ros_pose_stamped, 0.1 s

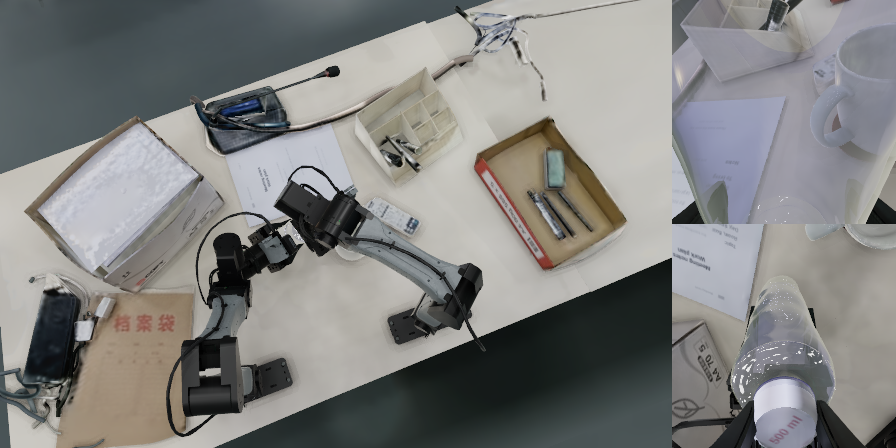R 255 -20 253, 24 19 -95, -92 -26 -28, 29. L 291 13 116, 32 -88 -34, -93 -23 -28, 58. Camera 3 11 1331, 22 -8 -97, -34 -94 0
right_pose: {position: {x: 0.2551, y: -0.0203, z: 0.2528}, orientation: {x: -0.794, y: 0.588, z: -0.039, w: 0.150}}
right_gripper: {position: 0.0287}
left_pose: {position: {x: 0.2906, y: 0.0129, z: 0.1159}, orientation: {x: 0.593, y: -0.565, z: 0.514, w: 0.254}}
left_gripper: {position: 0.0577}

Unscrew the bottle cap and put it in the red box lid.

right_pose: {position: {x: 0.2561, y: -0.0212, z: 0.2528}, orientation: {x: -0.814, y: 0.560, z: -0.047, w: 0.147}}
right_gripper: {position: 0.0000}
left_pose: {position: {x: 0.2905, y: 0.0129, z: 0.1157}, orientation: {x: 0.593, y: -0.565, z: 0.514, w: 0.254}}
left_gripper: {position: 0.0377}
